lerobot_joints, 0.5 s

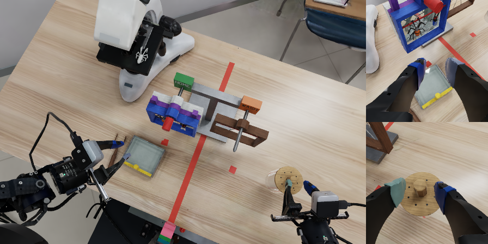R joints -19 55 -11 86 43 16 11, 293 -247 147, 78 36 -51, 41 -91 -2, 35. L joints 32 -83 31 118 -49 14 -27, 206 156 209, 73 -53 -43, -59 -81 0, 24. Camera 160 -3 820, 25 10 -96, 38 -93 0
{"right_j1.pos": -19.0, "right_j2.pos": 55.3, "right_j3.pos": -11.0, "right_j4.pos": 85.5, "right_j5.pos": 43.1, "right_j6.pos": 16.4, "right_j7.pos": 11.2, "right_grip.pos": 35, "left_j1.pos": 31.8, "left_j2.pos": -82.8, "left_j3.pos": 31.0, "left_j4.pos": 118.4, "left_j5.pos": -49.4, "left_j6.pos": 14.1, "left_j7.pos": -27.0, "left_grip.pos": 24}

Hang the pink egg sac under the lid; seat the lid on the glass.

{"right_j1.pos": -34.2, "right_j2.pos": 63.1, "right_j3.pos": -0.7, "right_j4.pos": 95.4, "right_j5.pos": 48.9, "right_j6.pos": 13.7, "right_j7.pos": 11.5, "right_grip.pos": 36, "left_j1.pos": 31.8, "left_j2.pos": -82.8, "left_j3.pos": 31.0, "left_j4.pos": 118.4, "left_j5.pos": -49.4, "left_j6.pos": 14.1, "left_j7.pos": -27.0, "left_grip.pos": 25}
